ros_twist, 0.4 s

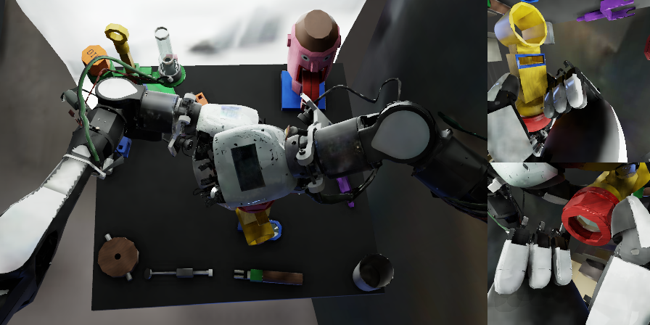R 379 -26 211, -26 2 -97, 7 -100 -4, 61, tips 40 109 64, 43 22 71, 24 70 -1, 38 69 -17, 50 68 -32. L 385 -23 138, -91 -30 -30, 28 -96 11, 40, tips 22 -100 77, 22 -32 79, 20 -72 15, 37 -71 4, 53 -69 -8. Camera 150 -3 854, 37 -2 -93, -3 -100 0

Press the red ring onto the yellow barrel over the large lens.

right_twist: {linear: {x: 0.001, y: -0.002, z: -0.012}, angular: {x: 0.00, y: 0.00, z: 0.00}}
right_gripper: {position: 0.018}
right_thumb: {thumb_x: 0.000, thumb_y: 0.000, thumb_z: 0.000}
right_index: {index_x: 0.000, index_y: 0.000, index_z: 0.000}
right_middle: {middle_x: 0.000, middle_y: 0.000, middle_z: 0.000}
right_ring: {ring_x: 0.000, ring_y: 0.000, ring_z: 0.000}
right_little: {little_x: 0.000, little_y: 0.000, little_z: 0.000}
left_twist: {linear: {x: 0.000, y: 0.000, z: 0.000}, angular: {x: 0.00, y: 0.00, z: 0.00}}
left_gripper: {position: 0.000}
left_thumb: {thumb_x: 0.000, thumb_y: 0.000, thumb_z: 0.000}
left_index: {index_x: 0.000, index_y: 0.000, index_z: 0.000}
left_middle: {middle_x: 0.000, middle_y: 0.000, middle_z: 0.000}
left_ring: {ring_x: 0.000, ring_y: 0.000, ring_z: 0.000}
left_little: {little_x: 0.000, little_y: 0.000, little_z: 0.000}
